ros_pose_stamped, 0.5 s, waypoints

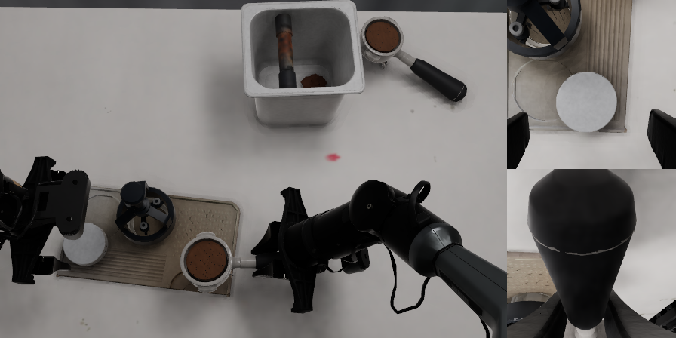R 266 -28 76, -8 61 -79, -100 -3 8, 25. L 312 244 94, -2 -26 -96, -100 8 0, 86. Camera 100 -9 899, 35 -1 -94, -3 -100 0
right_pose: {position: {x: 0.2657, y: -0.0277, z: 0.0765}, orientation: {x: -0.670, y: 0.668, z: 0.259, w: 0.197}}
right_gripper: {position: 0.0254}
left_pose: {position: {x: 0.3121, y: 0.2444, z: 0.0945}, orientation: {x: 0.671, y: -0.730, z: 0.090, w: 0.097}}
left_gripper: {position: 0.0861}

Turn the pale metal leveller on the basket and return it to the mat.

right_pose: {position: {x: 0.3779, y: -0.2126, z: 0.0862}, orientation: {x: -0.555, y: 0.752, z: 0.251, w: 0.252}}
right_gripper: {position: 0.0000}
left_pose: {position: {x: 0.3124, y: 0.2445, z: 0.0945}, orientation: {x: 0.671, y: -0.730, z: 0.091, w: 0.096}}
left_gripper: {position: 0.0862}
